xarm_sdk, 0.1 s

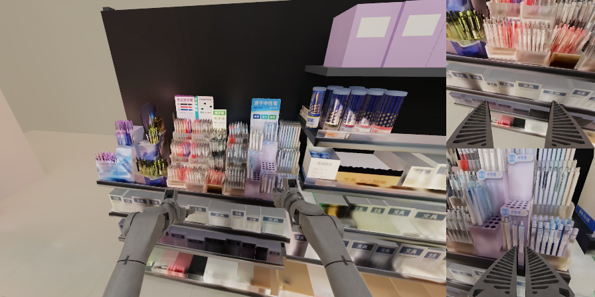R 588 -240 110, 91 0 -42, 0 -100 1, 13. L 533 221 44, 77 -1 -64, -1 -100 0, 119. Base. Camera -108 23 678, 90 -1 -44, -1 -100 0
right.set_servo_cartesian([587.7, -240.1, 110.1, 179.2, -64.9, 0.8])
right.set_gripper_position(91)
left.set_servo_cartesian([533.4, 221.4, 43.7, 179.9, -50.4, -0.5])
left.set_gripper_position(842)
base.move(0.0, 0.0, 0.0)

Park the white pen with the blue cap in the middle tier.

right.set_servo_cartesian([594.7, -240.3, 118.4, 179.9, -66.4, 0.2])
right.set_gripper_position(97)
